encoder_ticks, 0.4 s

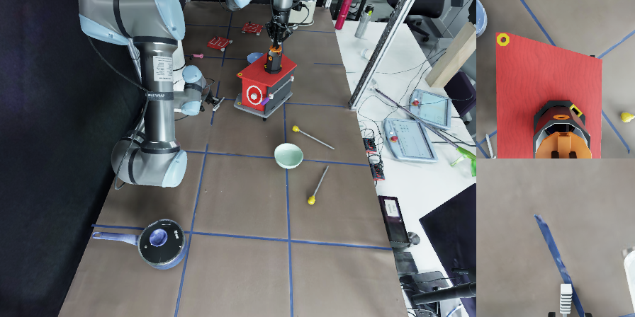R joints 5 -84 117 -54 85 197, 200 -126 81, 15 42 -89, -93 36 1, 30. L joints -43 -163 -88 -57 -120 -111, 505 -35 369, -1 -2 -100, 80 -60 0, 12. Camera 404 -1125 1024, -3 57 -82, 100 7 1
2100,1092,3384,1434,3012,4292,30,1554,196,1045,1395,681,783,12

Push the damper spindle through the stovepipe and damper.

2100,1092,3384,1434,3012,4292,30,1559,202,1048,1387,684,779,0
